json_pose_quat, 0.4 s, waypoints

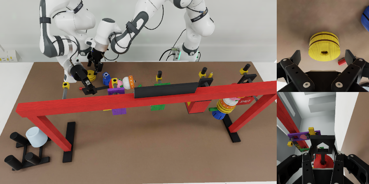R 558 -233 224, 80 60 4, -4 12 -99, 46. L 275 -306 50, 27 -41 -87, 84 54 0, 88. Camera 1047 -42 876, -58 3 -81, 3 100 2
{"right": {"position": [0.558, -0.233, 0.224], "rotation": [0.663, -0.599, 0.347, -0.284], "gripper": 0.046}, "left": {"position": [0.275, -0.306, 0.050], "rotation": [0.221, 0.463, 0.850, -0.120], "gripper": 0.088}}

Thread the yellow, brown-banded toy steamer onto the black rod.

{"right": {"gripper": 0.007}, "left": {"position": [0.277, -0.303, 0.054], "rotation": [0.227, 0.457, 0.851, -0.122], "gripper": 0.087}}
